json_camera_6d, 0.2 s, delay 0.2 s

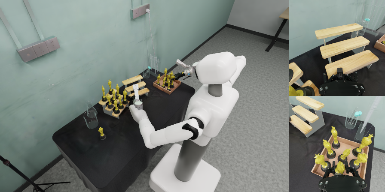R 271 -170 1622, -75 29 59, 29 -66 69, 29. L -89 -2 1510, -19 -36 91, 98 -13 15, 0. Camera 1115, 0 -72 -69
{"right": {"position": [0.271, -0.170, 1.622], "rotation": [-0.594, -0.694, -0.406, 0.294, -0.657, 0.694], "gripper": 0.029}, "left": {"position": [-0.089, -0.002, 1.510], "rotation": [-0.068, -0.923, -0.378, 0.980, -0.133, 0.150], "gripper": 0.000}}

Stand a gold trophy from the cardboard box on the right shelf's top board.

{"right": {"position": [0.289, -0.203, 1.551], "rotation": [-0.596, -0.694, -0.404, 0.305, -0.661, 0.685], "gripper": 0.000}, "left": {"position": [-0.089, -0.002, 1.510], "rotation": [-0.068, -0.924, -0.377, 0.980, -0.133, 0.150], "gripper": 0.000}}
